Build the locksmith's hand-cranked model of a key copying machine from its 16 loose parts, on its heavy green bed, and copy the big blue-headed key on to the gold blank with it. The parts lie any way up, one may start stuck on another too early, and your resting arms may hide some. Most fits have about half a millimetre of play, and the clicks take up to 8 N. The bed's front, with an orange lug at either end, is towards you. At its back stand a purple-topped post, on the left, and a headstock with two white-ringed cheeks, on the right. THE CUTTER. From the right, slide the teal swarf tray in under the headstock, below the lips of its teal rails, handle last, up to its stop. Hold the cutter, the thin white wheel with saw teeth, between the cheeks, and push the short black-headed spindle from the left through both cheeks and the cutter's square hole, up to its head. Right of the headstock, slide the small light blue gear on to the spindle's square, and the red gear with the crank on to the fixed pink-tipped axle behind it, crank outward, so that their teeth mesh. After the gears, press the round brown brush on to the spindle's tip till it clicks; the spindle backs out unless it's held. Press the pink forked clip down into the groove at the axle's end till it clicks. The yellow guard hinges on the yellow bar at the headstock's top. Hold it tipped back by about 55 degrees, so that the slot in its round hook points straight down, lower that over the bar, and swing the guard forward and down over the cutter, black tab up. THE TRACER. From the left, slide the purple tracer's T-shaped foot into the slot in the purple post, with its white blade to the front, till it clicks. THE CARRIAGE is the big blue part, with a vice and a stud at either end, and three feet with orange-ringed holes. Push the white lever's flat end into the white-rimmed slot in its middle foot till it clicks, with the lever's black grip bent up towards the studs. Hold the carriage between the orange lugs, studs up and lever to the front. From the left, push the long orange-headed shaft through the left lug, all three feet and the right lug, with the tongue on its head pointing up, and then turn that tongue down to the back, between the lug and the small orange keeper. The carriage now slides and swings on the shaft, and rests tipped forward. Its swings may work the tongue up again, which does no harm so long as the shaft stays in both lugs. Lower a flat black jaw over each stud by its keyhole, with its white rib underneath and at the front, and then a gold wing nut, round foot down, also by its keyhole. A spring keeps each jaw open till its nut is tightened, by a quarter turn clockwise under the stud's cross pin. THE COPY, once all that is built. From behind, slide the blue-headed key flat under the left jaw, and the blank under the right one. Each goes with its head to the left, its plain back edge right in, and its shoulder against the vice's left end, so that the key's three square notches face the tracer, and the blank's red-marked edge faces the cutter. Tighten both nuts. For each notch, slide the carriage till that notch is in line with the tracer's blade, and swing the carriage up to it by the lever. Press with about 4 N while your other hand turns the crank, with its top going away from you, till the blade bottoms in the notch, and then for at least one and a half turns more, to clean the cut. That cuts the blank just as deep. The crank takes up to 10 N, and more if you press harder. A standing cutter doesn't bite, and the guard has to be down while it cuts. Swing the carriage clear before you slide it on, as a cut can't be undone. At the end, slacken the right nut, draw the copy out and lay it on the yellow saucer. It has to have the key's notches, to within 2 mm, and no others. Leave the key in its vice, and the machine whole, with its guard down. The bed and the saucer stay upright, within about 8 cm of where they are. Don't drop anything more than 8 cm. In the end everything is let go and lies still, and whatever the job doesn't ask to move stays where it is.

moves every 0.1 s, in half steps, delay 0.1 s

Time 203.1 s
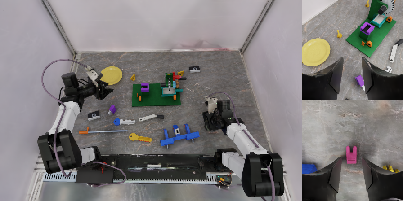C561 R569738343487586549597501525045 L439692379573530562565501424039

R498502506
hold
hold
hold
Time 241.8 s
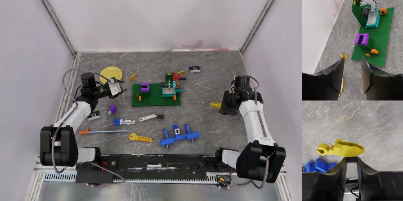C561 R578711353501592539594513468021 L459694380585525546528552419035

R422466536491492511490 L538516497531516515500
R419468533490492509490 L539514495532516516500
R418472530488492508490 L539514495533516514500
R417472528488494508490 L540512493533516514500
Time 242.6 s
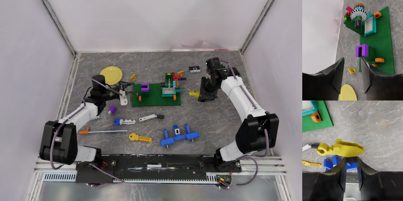C561 R552705365488595528596518480021 L471696377591523535507575434035

R441486501490498502490 L528514490525512508500
R438486498490498502490 L528510490527512509500
R421486501488494502490 L537510485530514511500
R408490498488492502490 L545510480535518510500
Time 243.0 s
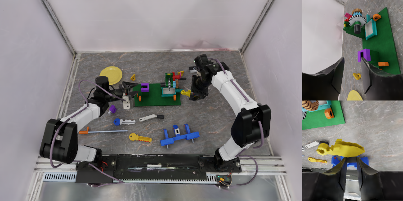C561 R541704367485596523597519483021 L475696376592522532499582443035

R408492491488492502490 L548510479537518509500
R432492486489496500490 L538512481533516510500
R443490485491498501490 L542510479535516509500
R450490485492498499490 L546506474540518508500
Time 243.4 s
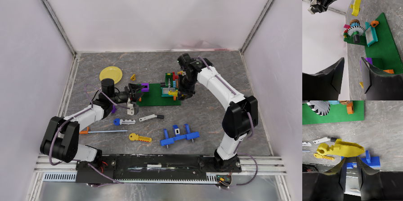C561 R526705367483597517597519488021 L482697372594521525491590457035

R454492485492498499490 L556508465544522508500
R459494485493498497490 L557510463544522508500
R473494486 L543508475536514507500
R491492490 L536508487526508505500
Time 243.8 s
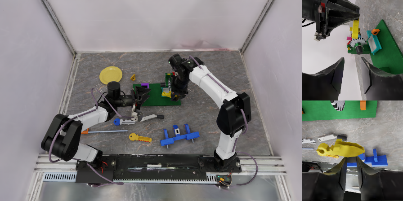C561 R519705366483598514598519490021 L490697367597520517485596475035

R501488494 L532510496518502503500
R504488495 L532514501512500503500
R504488495 L530512502510500502500
R503490497 L518504503508498501500
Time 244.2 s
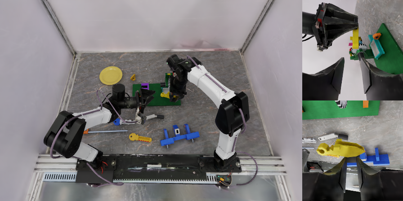C561 R518705365483598512598518489021 L495699365597520514482597483035

R503492497 L517500507507498499500
R503494499 L517498507507496499500
R503494499 L523500508
R501496498 L523500508
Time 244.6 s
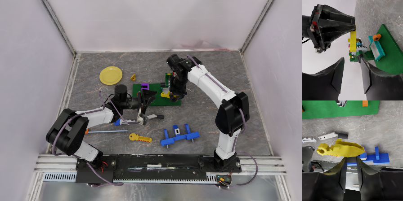C561 R518704365483598512598518489021 L497700365597520514482597485035

L520496509
L515492511
L511488511
L511486511
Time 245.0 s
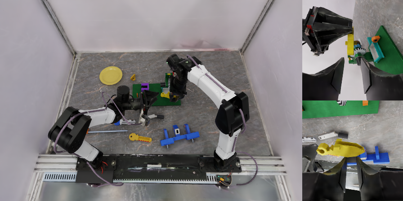C561 R518704364484598512598518489021 L499701365597521515481597486035

L509486510
L509488508
L509486508
L508488508
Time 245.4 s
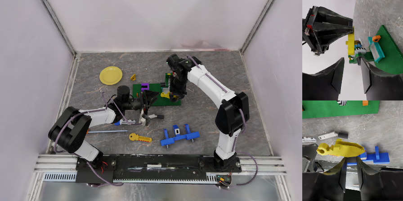C561 R518704364484598512598518489021 L499701365597521515481597486035

L504492506
L500496504
hold
hold
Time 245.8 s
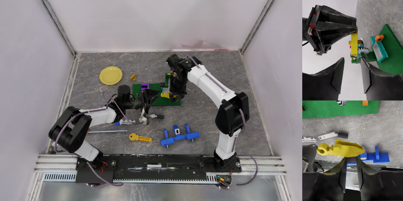C561 R518704364484598512598518489021 L500699366597519517483598487035

hold
L514506502497502501500
L526512505496500500500
L531514504
L528512505
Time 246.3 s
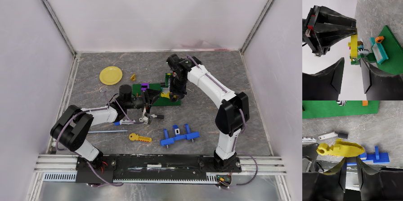C561 R518704364484598512598518489021 L502701367597520516482597486035

L521506507
L518498508
L513498505
L511498505
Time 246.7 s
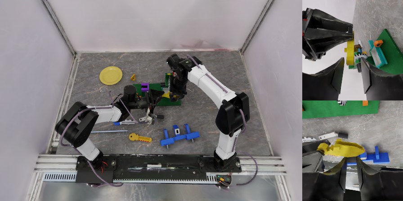C561 R518703364483598512598518489021 L506702367597521516482597485035

L511500505
L516500504
L513500501
L508500501
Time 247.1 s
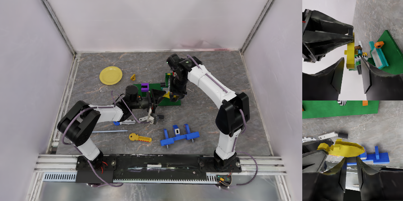C561 R518704364483598512598518489021 L508703367597520516482597485035

L501498503
L500498504
L499498502
hold
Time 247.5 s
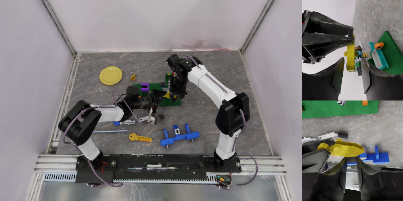C561 R518704364484598512598518489021 L509703368597520516482597485035

L499498502500500500464
L499498502500500500464
L500498500500500500476
L498502499497500501485
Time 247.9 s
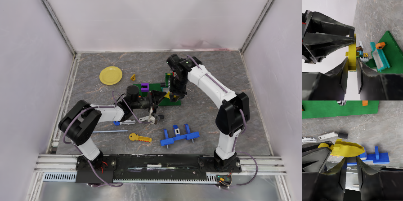C561 R518704364484598512598518489021 L509702368597520516483597485016

L498502499497500501485
L498502499497500501485
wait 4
R500500500499500502517
R500500500499500502517
R500500500499500502516
hold
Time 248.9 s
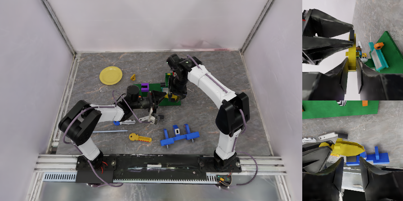C561 R518704365484598513598518489036 L509703368596521516482597483016

L500492500
L502492501
L502492501
L502492501
L502492501
L502492501
L502492501
L500492500
L500494500
L500494500
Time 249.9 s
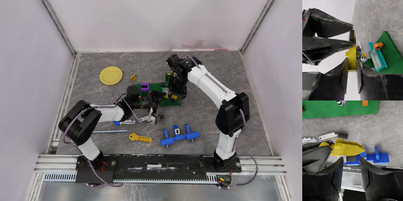C561 R518704364484598512598518489037 L509703368596521516482597483016

L500496500
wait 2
R506476496 L495490522494488498490
R511452489497500501500 L492482544489476495490
R505434493501492507500 L475488553474470495490
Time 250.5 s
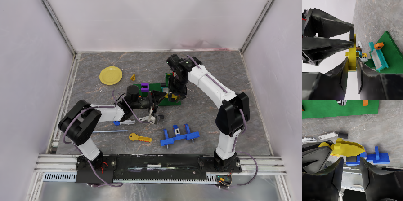C561 R518703364483598512598518489037 L509703368596520517482597483016

R500422500505484515500 L462498553459470494490
R490448509508472521500 L446514540449474492490
R482478516511464526500 L438524528441476490490
R476502520512458529500 L440526509438484487490
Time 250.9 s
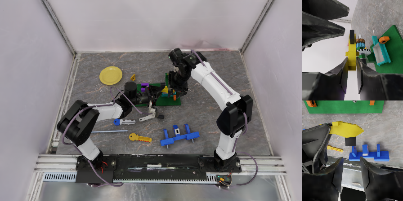C561 R516694365475596514597526496037 L505700375595519526490595470016

R467514527517454531500 L446526490435490485490
R465516531523452534500 L446532475433496483490
R464514535526452535500 L446542464429498483490
R465508537532454537500 L447546456429500483490
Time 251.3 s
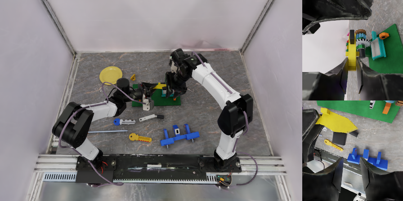C561 R513698366461591512592537515037 L497697378594516529501586450016

R466502540534454538500 L450542455429500483490
R467500538536454537500 L453536452432502482490
R467496538539454536500 L454532450432502482490
R468496534541454537500 L453532447432502482490
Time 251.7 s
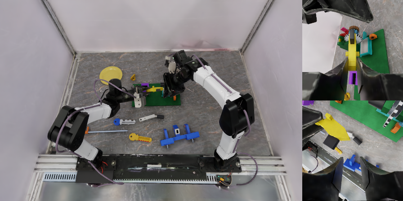C561 R509701369445583512580548536037 L489699374595514527509570429016

R471494533542456535500 L454530446432502482490
R473492532543456536500 L460528446438504482490
R473490532546458535500 L466528447443506485490
R474488530546458535500 L479528456456506490490
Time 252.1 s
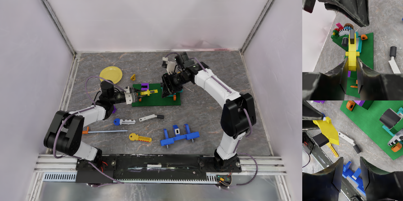C561 R506703371432573512565551556037 L482698370596511524516550415016

R478486527548458536500 L489528465467506495490
R478482526549458534500 L494526473477504497490
R481482524551460534500 L494528478481502498490
R482480521551460534500 L494530482483500499490
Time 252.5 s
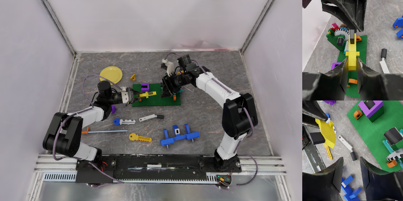C561 R504704373422561511547547574037 L481698367597510521516541410016

R483480519552462535500 L494530484484500502490
R485478515553462533500 L495526487487500501490
R486476513555462534500 L497518492491500501490
R488474512556462532500 L498514495493500501490
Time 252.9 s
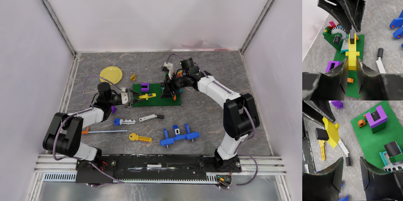C561 R503705374413549508529537588037 L481700366597510521516537408016

R489472511556464532500 L499510497
R493472506556466532500 L500506500
R495474502556466532500 L500506500
R496472498558466531500 L500506500
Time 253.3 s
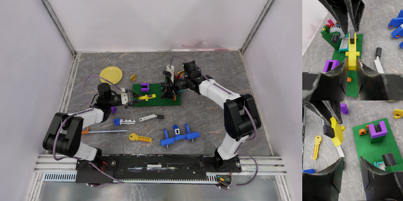C561 R502704374407537504512521597037 L480701365597511521516535408016

R498470499558466531500 L500506500
R500470496558468531500 L500504500
R501470492558468531500
R503474488557470531500
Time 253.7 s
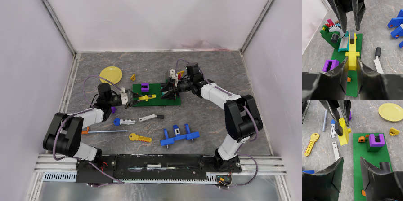C561 R502703372403525498498499600037 L480701365597511520515535407016

R501474487557470531500
R488478488546476526500
R479480489535482519500
R473482493526486515500
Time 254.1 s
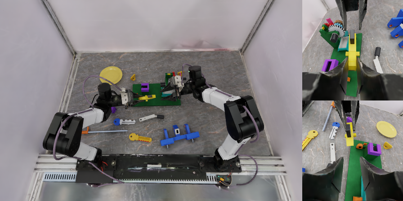C561 R502701370402516492489478597037 L480702365597511520515534407016

R473488493519490510500
R473492493512490507500
R475500492505494504500
R478504495
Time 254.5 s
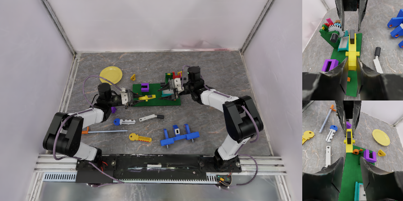C561 R499699370401512490486467593037 L480702365597511520515534407016

R477508497
R480512500
R486516503
R491518505494500499500
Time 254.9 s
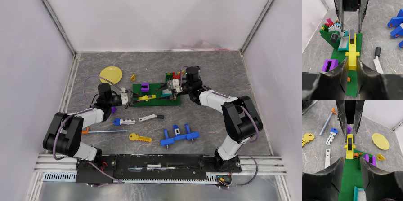C561 R496698368401511488485465592037 L480702365597511520515534407016

R496520505492500499500
R496522505493500497500
R496524505493500497500
R496524505493500497500
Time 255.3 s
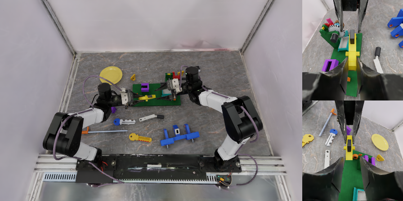C561 R495697368401510488485464592037 L480702365597511520515534407016

R496522505493500497500
R497514503
R497504501
R497496501
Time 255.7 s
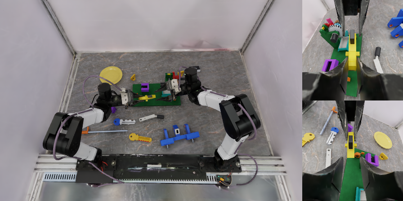C561 R495701369401511488485468593037 L480702365597511520515534407016

R499496502
R499496502
R499496502
R499496502
R499496502
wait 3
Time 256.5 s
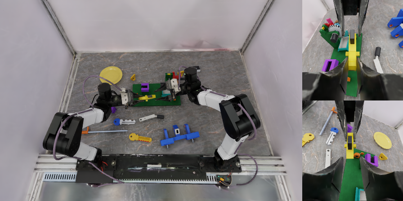C561 R495700369401511488485468593037 L480702365597511520515534407016

hold
R486500496
R475502494498502499500
R466502492
R468502497
R474502504
R479502508504504502500
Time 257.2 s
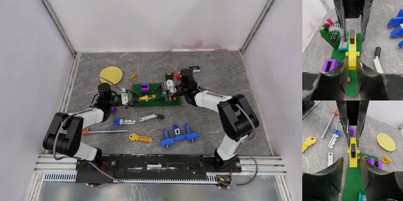C561 R490701366402512487484470594037 L480702365597511520515534407016

R485500509506504502500
R483498508506502502500
R483496508505502504500
R481498505505502504500
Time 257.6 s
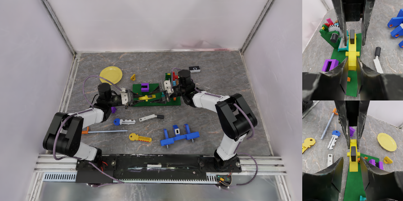C561 R488701366402513488484471594037 L480702365597511520515534407016

R484498506505502504500
R491496507507502503500
R497496507506502502500
R499496508506502502500
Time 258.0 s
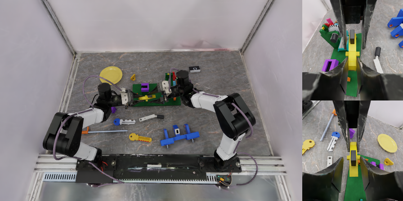C561 R486702366402512488485471594037 L480702365597511520515534407016

R497496507506500502500
R498496506506500502500
R498496506506500502500
R498498504
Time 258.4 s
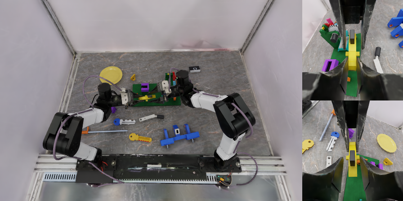C561 R486701367401512488485470594037 L480702365597511520515534407016

hold
hold
hold
R502500501502500501463
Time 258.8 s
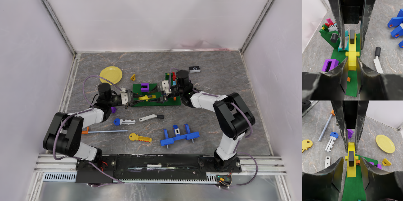C561 R486701367401512488485469594037 L480702365597511520515534407016

R500500500500500500463
R502500501500500500476
R502502501500500500486
R500502500500500500486
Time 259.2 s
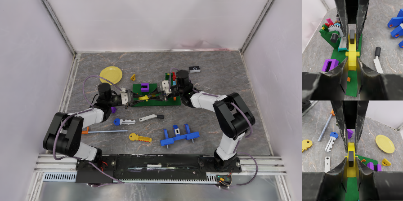C561 R486701367401512488485469594015 L480702365597511520515534407016

R500500500500500500486
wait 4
L499500502500500500517
L499500502500500500517
L499500502500500500516
hold
hold
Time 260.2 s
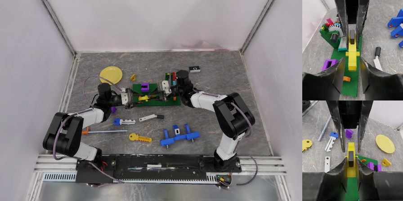C561 R485701367401512488485469594015 L480702365597511520515534407031

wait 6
L482498492500502500500
L463496484500504500500
R500502500 L437492484496500500500
R502502501498502499490 L422484480491498501500
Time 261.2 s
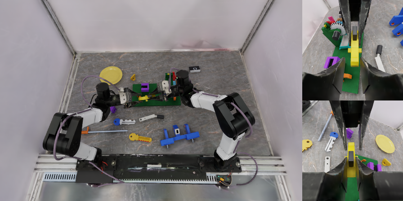C561 R485701367401512488485468594015 L477702366597512522517535408031

L442488478491500501500
R497506518488510493490 L446482494484492502500
R493506538479520487490 L455474509476486501500
R492506540478522486490 L463472510476486501500
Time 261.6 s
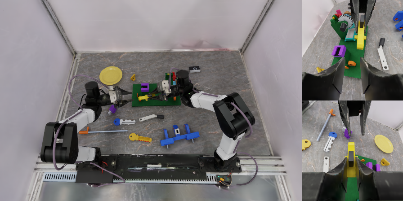C561 R485701369401512490487468594015 L466699367595513528523533408031

R492508549468528482490 L454466517476478501500
R496516550461532479490 L452468516470474500500
R495518559455536479490 L440472523465466500500
R498516560453540478490 L431474525463460500500
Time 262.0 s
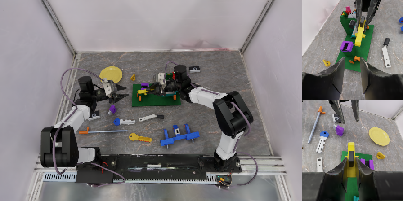C561 R484699377401517501497477597015 L459693372592516537532527409031

R503520555451542477490 L429492518461458499500
R506520553452544475490 L429508513460458498500
R509518550452544475490 L435516509462462497500
R513518547454546476490 L440516507467464497500
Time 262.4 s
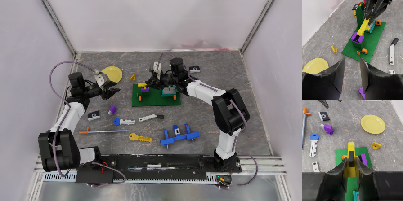C561 R483699387405527516515493599015 L448690377583522552549516414031

R519518543454546476490 L450514505471468496500
R523520538456548477490 L457512504476472496500
R526518535456548477490 L474506500482480497500
R528516531457548478490 L486500498486488496500
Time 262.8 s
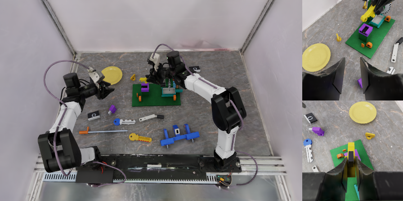C561 R485698395413539530535507593015 L440692379575528560561506421031

R531512529459550478490 L495498496491494496500
R535510526461550479490 L498494495494496498500
R540508519462552477490 L498496495494496498500
R542506518464552478490 L500496496494496498500
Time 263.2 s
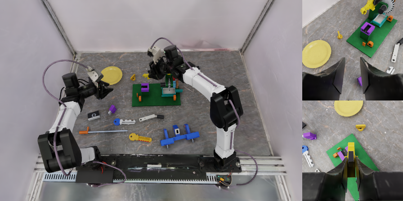C561 R488697401425552541555516582015 L439693380573529561563504423031

R547506513466554477490 L500494496
R551506508468554478490 L499494497
R557504505471556477490 L501492498
R559502503471556477490 L500496500
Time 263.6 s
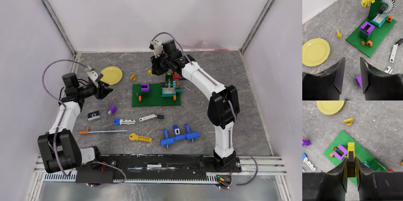C561 R494695405441563550574519564015 L439692379573530562565501424031

R561496500475556476490
R564492497477556477490
R569492490478556475490
R571488487480556476490
